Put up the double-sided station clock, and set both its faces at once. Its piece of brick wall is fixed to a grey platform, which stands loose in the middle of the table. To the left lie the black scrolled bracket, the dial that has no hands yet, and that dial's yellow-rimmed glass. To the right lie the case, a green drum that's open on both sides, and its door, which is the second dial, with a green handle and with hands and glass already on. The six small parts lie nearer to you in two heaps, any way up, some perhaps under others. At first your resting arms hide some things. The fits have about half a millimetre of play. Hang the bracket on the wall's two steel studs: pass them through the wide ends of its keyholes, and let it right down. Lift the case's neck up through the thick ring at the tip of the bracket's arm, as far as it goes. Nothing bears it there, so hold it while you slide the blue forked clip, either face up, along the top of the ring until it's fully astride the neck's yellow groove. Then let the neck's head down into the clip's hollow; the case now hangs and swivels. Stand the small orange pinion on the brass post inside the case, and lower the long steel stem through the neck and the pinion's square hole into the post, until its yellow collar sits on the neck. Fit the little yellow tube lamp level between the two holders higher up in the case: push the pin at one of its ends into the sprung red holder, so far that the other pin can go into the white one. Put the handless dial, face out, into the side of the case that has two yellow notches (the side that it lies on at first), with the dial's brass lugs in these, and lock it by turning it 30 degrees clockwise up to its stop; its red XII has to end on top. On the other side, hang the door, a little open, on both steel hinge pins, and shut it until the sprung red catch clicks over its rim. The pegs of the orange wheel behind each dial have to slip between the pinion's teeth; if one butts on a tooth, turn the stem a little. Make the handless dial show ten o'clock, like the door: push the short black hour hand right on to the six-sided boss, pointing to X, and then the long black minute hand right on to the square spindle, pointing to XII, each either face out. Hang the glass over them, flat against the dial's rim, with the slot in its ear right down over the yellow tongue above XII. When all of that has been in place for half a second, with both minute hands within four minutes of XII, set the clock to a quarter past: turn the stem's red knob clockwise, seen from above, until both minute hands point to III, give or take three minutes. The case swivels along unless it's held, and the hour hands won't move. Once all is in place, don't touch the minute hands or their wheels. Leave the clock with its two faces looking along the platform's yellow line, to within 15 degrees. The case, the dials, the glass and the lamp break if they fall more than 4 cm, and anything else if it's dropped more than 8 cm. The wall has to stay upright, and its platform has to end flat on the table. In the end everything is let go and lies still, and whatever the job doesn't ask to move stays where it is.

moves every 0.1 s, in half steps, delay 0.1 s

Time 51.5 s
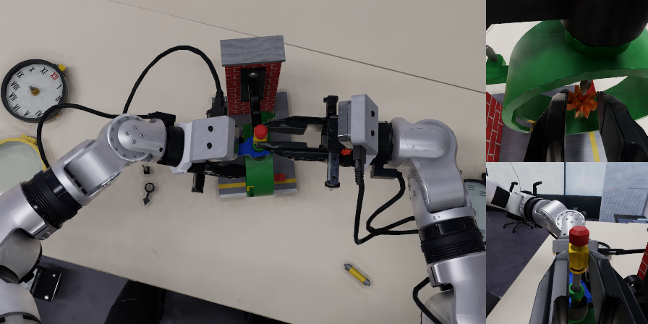C578 R502661288400498505505501600015e555657239 L504695288588548495494500400021e430668259

R500506500
R500512500500498498490
R500516500
R500518500
R500512500
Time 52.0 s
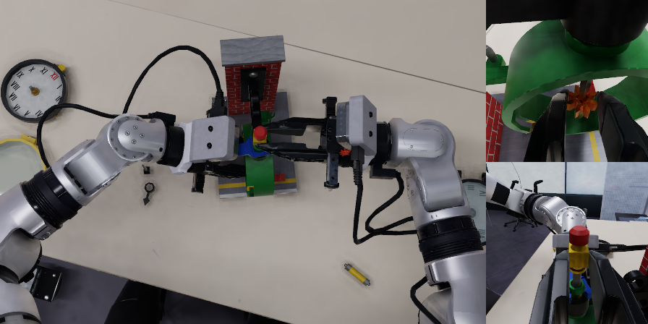C578 R502663288400499505505501600015e554658239 L504695288588547495494500400021e430668259

R500508500
L500500500500500502514
L500500500500500502510
L500500500500500500508
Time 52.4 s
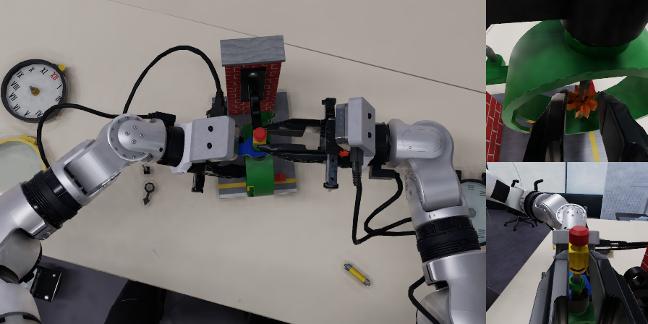C578 R502664288400499504504501600015e554658239 L504695288588548495494500400026e430668259

hold
hold
hold
R500504500
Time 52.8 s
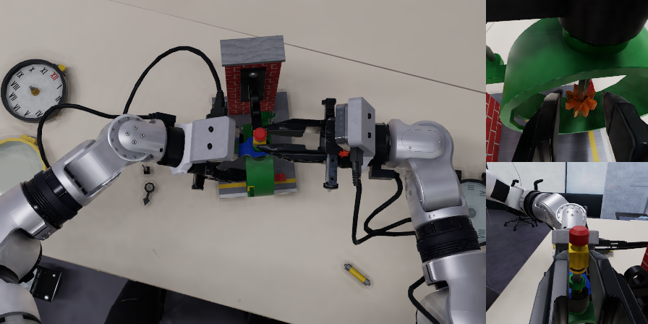C578 R502664288400499504504501600015e554659240 L504695287588548495494500400031e430668258

R500508500
R500512500 L490498500
R500512500 L479498498
R500512500 L473498497
R500510500 L477496497
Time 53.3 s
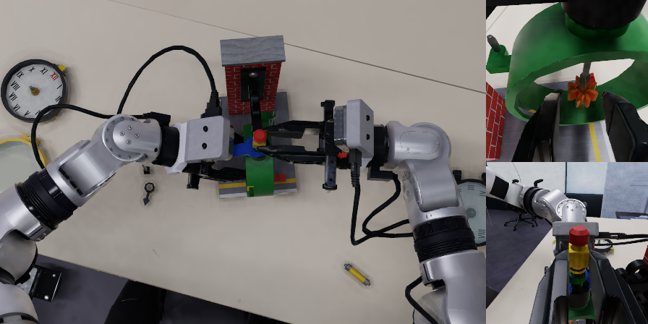C578 R502666288400499504504501600015e554660240 L502695288587548495495500400031e429668258

R500508500 L483494495
R500504500 L485496495
L483496495
L483496497
